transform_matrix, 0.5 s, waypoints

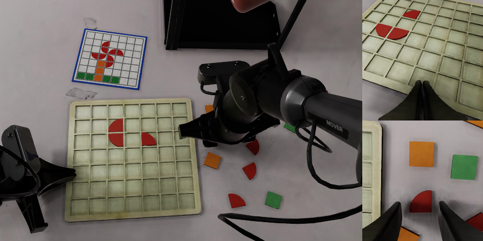R 324 -147 19, 19 3 -98, 14 -99 0, 38. L 251 112 15, 30 -78 -55, -93 -36 2, 0. Camera 5 -1 702, 45 -10 -89, -3 -99 10
right matrix: 0.971 0.144 0.189 0.324 0.141 -0.990 0.032 -0.147 0.192 -0.004 -0.981 0.019; gripper: 0.038
left matrix: 0.213 -0.931 0.296 0.251 -0.509 -0.364 -0.780 0.112 0.834 0.016 -0.551 0.015; gripper: 0.000

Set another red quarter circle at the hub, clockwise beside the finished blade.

right matrix: 0.976 0.145 0.161 0.321 0.144 -0.989 0.017 -0.149 0.162 0.006 -0.987 0.010; gripper: 0.014
left matrix: 0.276 -0.924 0.264 0.238 -0.577 -0.379 -0.723 0.125 0.769 0.047 -0.638 -0.008
